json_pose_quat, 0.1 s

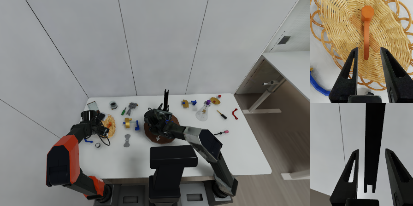R 406 -39 184, 93 -31 -18, 31 95 -1, 32. L 330 347 70, 49 -6 -87, -38 -92 -14, 27. Camera -75 21 831, 62 0 -79, -3 -100 -2
{"right": {"position": [0.406, -0.039, 0.184], "rotation": [0.632, 0.120, 0.758, -0.104], "gripper": 0.032}, "left": {"position": [0.330, 0.347, 0.070], "rotation": [0.021, -0.946, 0.205, -0.252], "gripper": 0.027}}

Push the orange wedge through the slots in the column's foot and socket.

{"right": {"gripper": 0.033}, "left": {"position": [0.332, 0.347, 0.064], "rotation": [0.020, -0.946, 0.206, -0.249], "gripper": 0.026}}
